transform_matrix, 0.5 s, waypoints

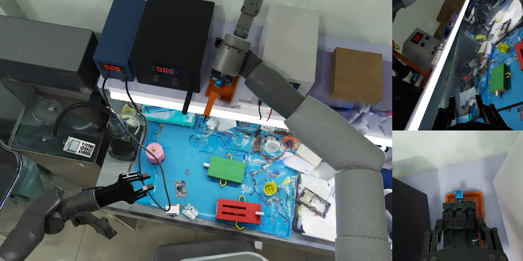R 687 -108 372, 63 -16 -76, -39 -91 -13, 57. L 340 155 274, 26 -96 -4, -59 -12 -80, 33. Camera 127 42 1163, 37 -3 -93, -8 -100 0
right matrix: 0.672 -0.393 0.627 0.687 -0.383 -0.910 -0.160 -0.108 0.634 -0.132 -0.762 0.372; gripper: 0.057
left matrix: -0.765 -0.587 0.264 0.340 -0.237 -0.125 -0.963 0.155 0.598 -0.800 -0.043 0.274; gripper: 0.033

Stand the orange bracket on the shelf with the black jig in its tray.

right matrix: 0.673 -0.395 0.625 0.685 -0.383 -0.909 -0.162 -0.108 0.632 -0.131 -0.764 0.368; gripper: 0.043
left matrix: -0.764 -0.588 0.265 0.340 -0.237 -0.126 -0.963 0.154 0.600 -0.799 -0.043 0.274; gripper: 0.034
